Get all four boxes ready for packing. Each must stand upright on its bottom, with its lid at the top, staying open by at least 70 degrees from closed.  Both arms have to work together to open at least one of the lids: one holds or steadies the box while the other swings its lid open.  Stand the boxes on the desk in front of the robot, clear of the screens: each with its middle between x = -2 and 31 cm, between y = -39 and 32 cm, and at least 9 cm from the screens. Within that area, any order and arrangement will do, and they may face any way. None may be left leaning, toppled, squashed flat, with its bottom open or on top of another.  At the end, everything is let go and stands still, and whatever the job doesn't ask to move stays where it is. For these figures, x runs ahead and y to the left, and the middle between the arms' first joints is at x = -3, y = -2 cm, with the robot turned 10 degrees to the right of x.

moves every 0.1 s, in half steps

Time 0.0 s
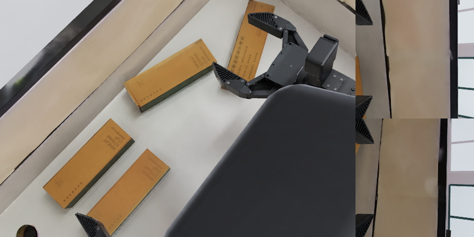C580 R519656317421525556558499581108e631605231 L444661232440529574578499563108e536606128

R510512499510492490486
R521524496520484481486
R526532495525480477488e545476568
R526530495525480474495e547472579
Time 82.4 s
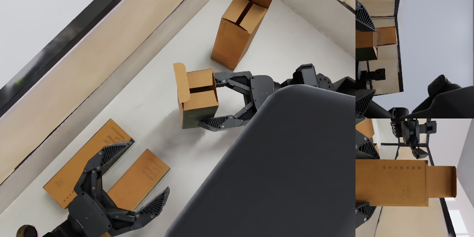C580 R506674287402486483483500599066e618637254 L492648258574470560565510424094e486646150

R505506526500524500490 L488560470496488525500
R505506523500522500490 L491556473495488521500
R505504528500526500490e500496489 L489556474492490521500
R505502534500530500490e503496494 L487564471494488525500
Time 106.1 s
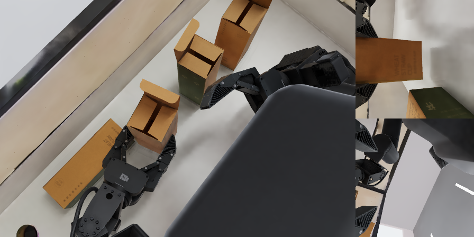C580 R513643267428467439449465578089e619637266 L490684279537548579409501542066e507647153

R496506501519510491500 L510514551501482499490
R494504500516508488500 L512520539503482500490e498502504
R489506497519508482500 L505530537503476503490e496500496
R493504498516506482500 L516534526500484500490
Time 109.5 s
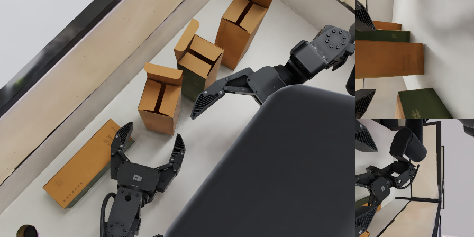C580 R509650264423518438437500578089e635619265 L490687279523545586404498526095e505644146

L468494469519522512500e486492483
L454502463518522519500
L457496469519520523500
L465494472519518526500e486498494
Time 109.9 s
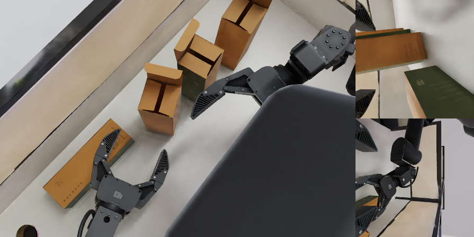C580 R509650264423518438437500578089e635619265 L483685273532535588411480540095e500642142

L470494474519516529500e499500499
L474492478518510530500
L477492478516510532500
L481492480516512532500
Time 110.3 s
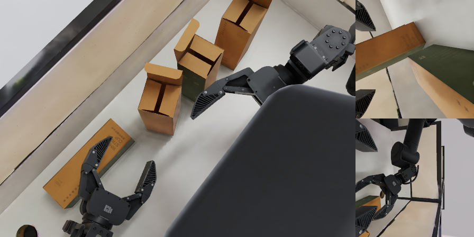C580 R509650264423518438437500578089e635619265 L478682269533530590422455544095e497641141

L479494481516510532500
L481492483516508532500e487498498
L483492483516508532500
L483492485518508533500
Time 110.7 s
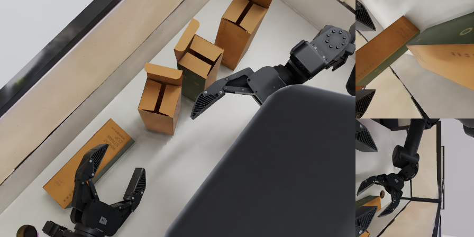C580 R509650264423518438437500578089e635619265 L475680266532526591439432541095e494641140

L483494485518508533500
L485494487518506533500
L485496487518504533500
L486494488516504532500
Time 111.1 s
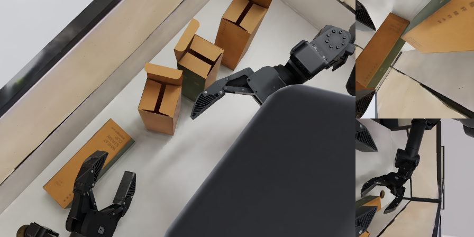C580 R509650264423518438437500578089e635619265 L472678263531522593460415534095e492641141

L486494488516506532500
L486494488518506533500
L485496490518504533500
L486494491519504532500
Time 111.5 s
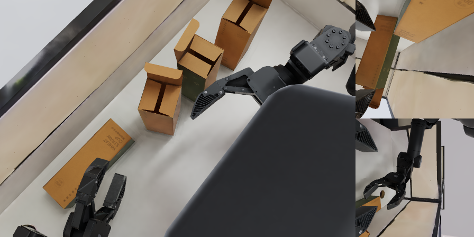C580 R509650264423518438437500578089e635619265 L470678260530517594484404523095e493642143

L486494491519504532500e506502503
L487494493518504533500e504498496
L493496490516504534500
L493498490518504533500
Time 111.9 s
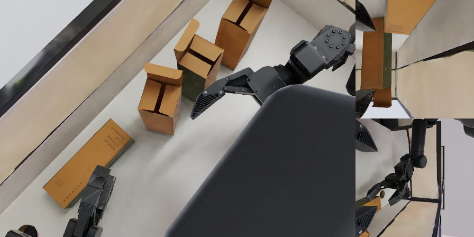C580 R509650264423518438437500578089e635619265 L468677259529512595509401510095e494642142

L493498490516504532500
L495500491515504533500
L497502491515506533500
L500504492515506533500
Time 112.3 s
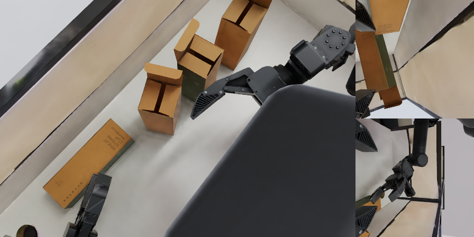C580 R509650264423518438437500578089e635619265 L465677257529508595534406498095e494640140

L500504492515506533500
L502504493515506533500
L499506493515506533500
L500508492513506531500
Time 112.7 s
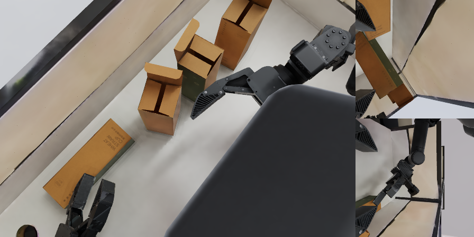C580 R509650264423518438437500578089e635619265 L464677255532505595557419485095e494638138

L497512491513504531500
L497510491513504534500
L497512491512504533500
L497512494512506533500
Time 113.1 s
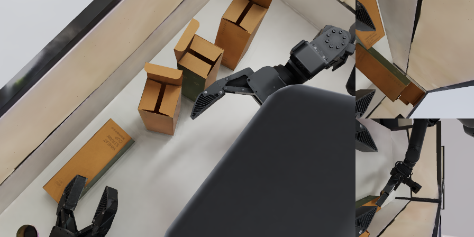C580 R509650264423518438437500578089e635619265 L463679254534504594575438476095e495638138

L496512496510506534500
L494510497510504534500
L496512496510504534500
L496514496508504534500
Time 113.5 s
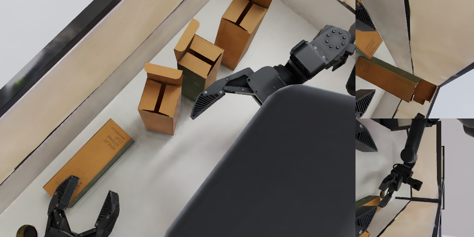C580 R509650264423518438437500578089e635619265 L461681253536507593587462469095e495640139

L494514497508504534500
L499508499505502520500
L501504501
hold
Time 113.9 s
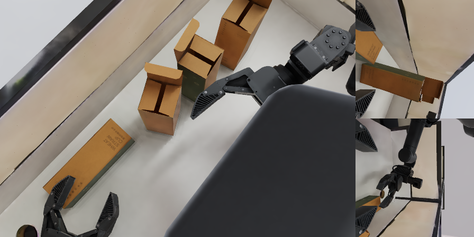C580 R509650264423518438437500578089e635619265 L460682252536509593591474467095e495641140

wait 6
L499508499502504514500
L496514498506508530500
L494516500506510533500
L493514501503508533500
